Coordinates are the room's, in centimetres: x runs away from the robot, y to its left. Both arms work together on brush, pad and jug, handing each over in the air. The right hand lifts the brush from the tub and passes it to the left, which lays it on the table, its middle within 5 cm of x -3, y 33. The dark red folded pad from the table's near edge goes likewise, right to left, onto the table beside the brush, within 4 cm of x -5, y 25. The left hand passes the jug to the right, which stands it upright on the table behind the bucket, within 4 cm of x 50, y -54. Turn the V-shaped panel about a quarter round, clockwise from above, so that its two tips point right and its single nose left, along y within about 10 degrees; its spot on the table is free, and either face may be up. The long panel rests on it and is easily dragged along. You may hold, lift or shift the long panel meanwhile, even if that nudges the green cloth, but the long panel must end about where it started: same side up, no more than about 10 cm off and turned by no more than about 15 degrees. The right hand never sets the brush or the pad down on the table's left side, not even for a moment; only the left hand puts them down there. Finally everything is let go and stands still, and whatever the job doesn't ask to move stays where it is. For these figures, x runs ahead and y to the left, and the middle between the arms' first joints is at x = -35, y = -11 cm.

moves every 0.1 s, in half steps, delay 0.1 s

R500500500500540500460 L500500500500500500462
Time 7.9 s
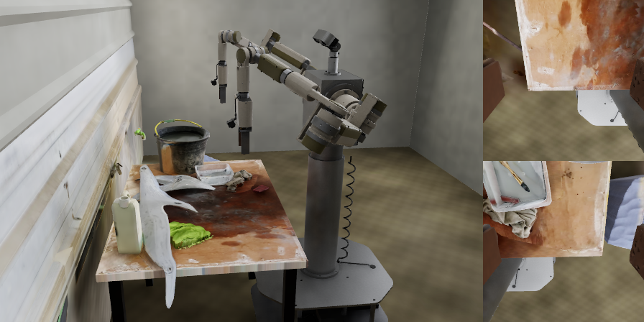C520 R474614789499600501491499600084 L499615604500600498490502599084

R500504496498580498460 L498500502502500500462
R500504496498590498466 L498500502502500500482
R502506496498588498486
R502506496498588498500
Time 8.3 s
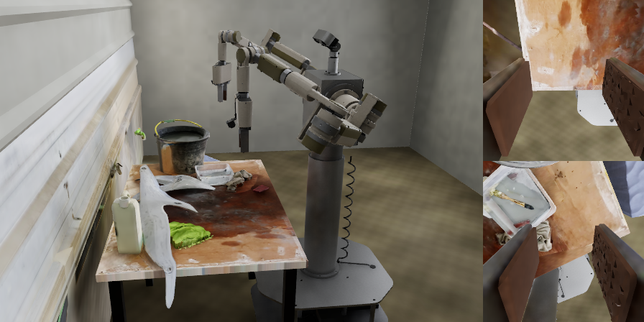C520 R474614788500600500554500584029 L499615604500600499490501599046

R500504498500590498500
R500504496500590498500
R501504494498588500500
R500504496498588500500
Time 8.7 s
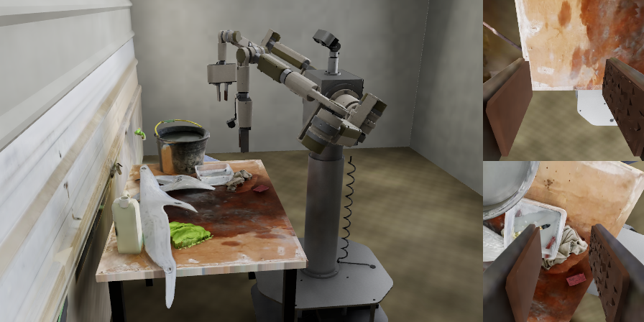C520 R473614788500600499596500529029 L499615604500600499490501599046

R502506498498590498500
R502506496498590498500
R500504496498588498500
R500504496500588498500
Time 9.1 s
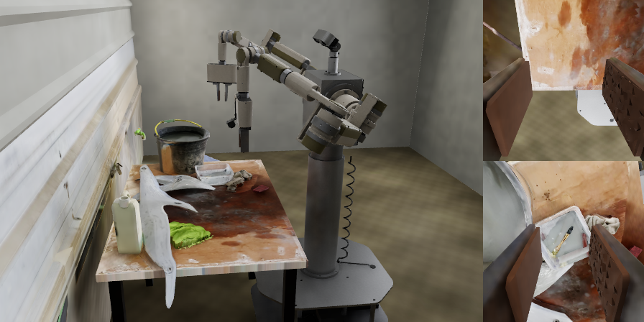C520 R473614788499600499592500461030 L499615604500600499490501599046

R500504496500590498500
R502506496498548498500
R502506498498508500500
R500504498
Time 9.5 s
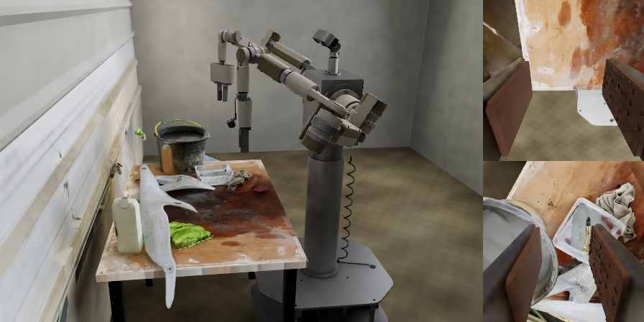C520 R473614789499600498569500428030 L499615604500600499490501599046

R500504496
R500504496
R502504496
R502506496
R500506496
R500504496
R500504496
R500504496
R502504496
R502504496
R500504498
R500504498
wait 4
R495514493502500498500
R478552477504502498500
R465602454506504499500
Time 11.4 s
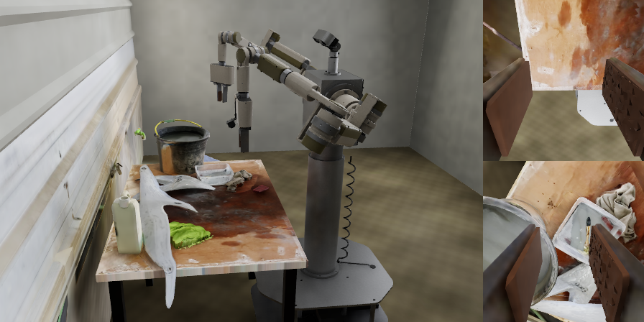C520 R471618786498600499569501428030 L499615604500600499490501599046

R463648433506502499500
R473680416
R491694404
R513690399
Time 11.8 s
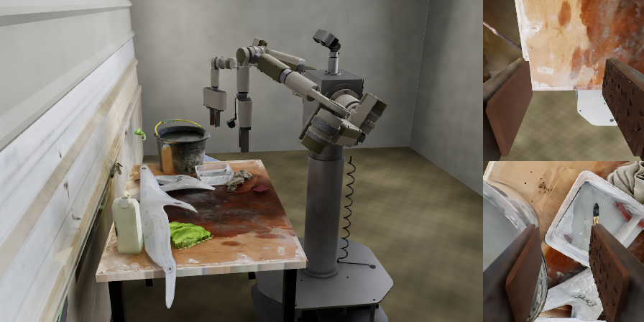C520 R463652770497600502568503426030 L499615604500600499490501599046

R533670403496494496500
R539634420494494495500
R530582451
R514532479
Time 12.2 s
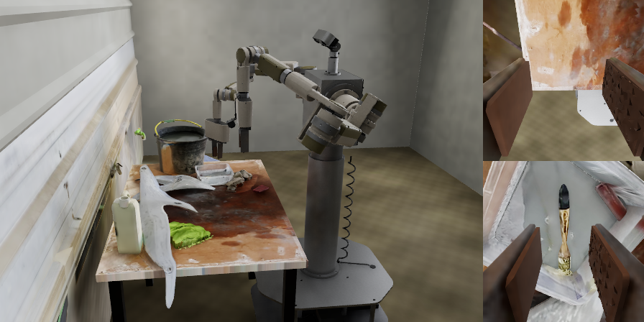C520 R469680754499600500570500428030 L499615604500600499490501599046

R504508496
hold
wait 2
R492544503
R479626512
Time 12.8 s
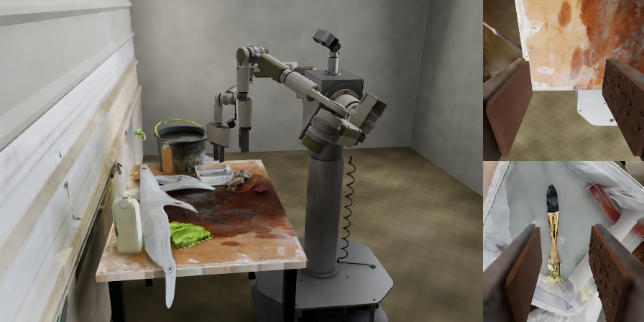C520 R468683753499600499569501428030 L499615604500600499490501599046

R486650519
R503584512
R506520503
hold
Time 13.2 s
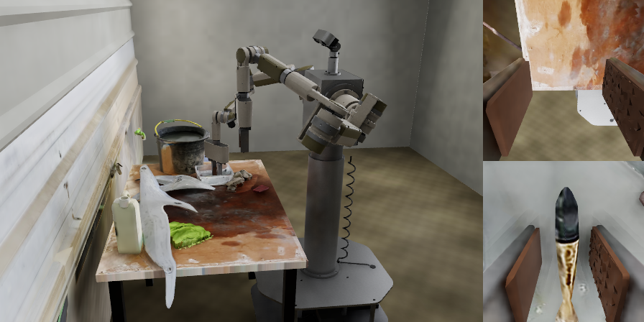C520 R466703756500600500569500428030 L499615604500600499490501599046

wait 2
R500502500
R500504500
hold
R500504500
R500504500
hold
R500504500
R500506500
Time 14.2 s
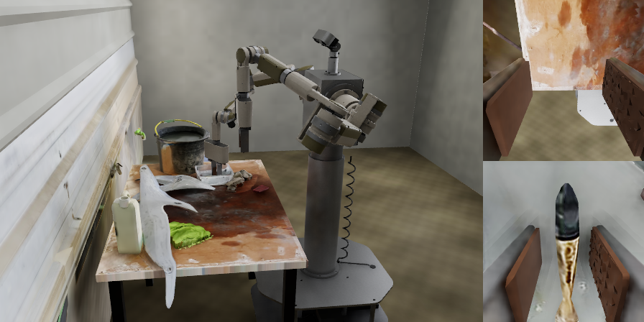C520 R466703756499600500569500428030 L499615604500600499490501599046

hold
R500502500
R500504500
hold
